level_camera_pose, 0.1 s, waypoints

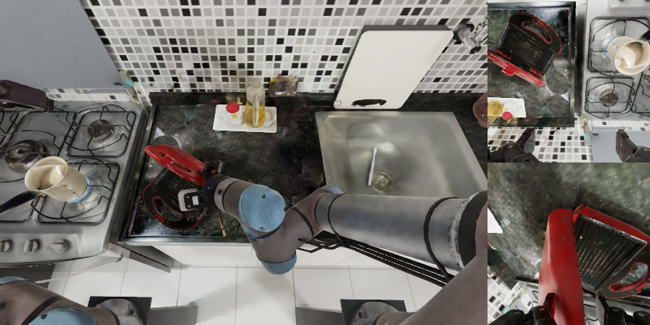R -133 632 290, -55 68 49, -32 37 -87, 48. L -386 333 300, 2 88 48, -100 0 4, 88. Camera 948, -1 87 48, 100 1 0
R467658322445568549468537413048 L403583325502588548400500504088

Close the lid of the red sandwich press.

R464663317443565550483550415048
